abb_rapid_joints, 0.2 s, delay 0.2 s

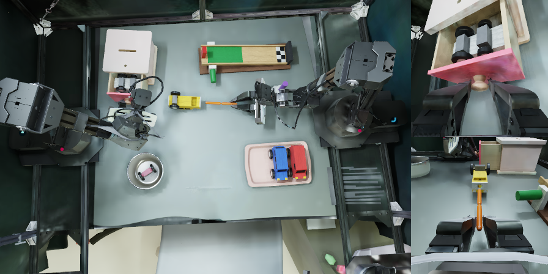R joints -19 18 65 -13 -64 2, 77 -90 37, 10 94 -34, 100 -10 1, 7. L joints -14 7 47 42 76 -112, 97 272 57, 74 27 -61, -9 -86 -49, 23. Camera -213 25 1029, 18 -1 -98, -6 -100 0
T_ROB_R: MoveAbsJ [-18.8,17.9,65.2,-12.9,-64.0,1.6], vmax, fine, tool0;
T_ROB_R: g_MoveTo 7.5;
T_ROB_L: MoveAbsJ [-13.6,6.8,47.1,42.2,76.4,-111.5], vmax, fine, tool0;
T_ROB_L: g_MoveTo 23.1;

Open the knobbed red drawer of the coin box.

T_ROB_R: g_MoveTo 0.0;
T_ROB_L: MoveAbsJ [-16.7,6.9,46.5,39.7,77.7,-112.7], vmax, fine, tool0;
T_ROB_L: g_MoveTo 0.0;
